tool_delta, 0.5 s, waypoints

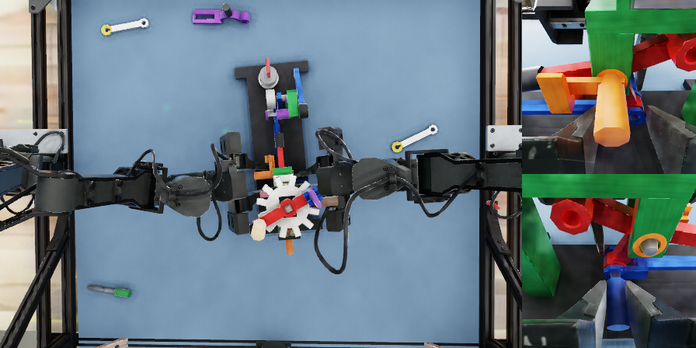R 54 654 -26, -85 52 -8, -10 -1 99, 13. L 0 651 -23, 93 35 10, 10 1 -100, 35. Camera 697, -3 100 -2, 100 3 0

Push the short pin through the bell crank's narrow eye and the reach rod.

R503500505501500500487 L500501500500500500465
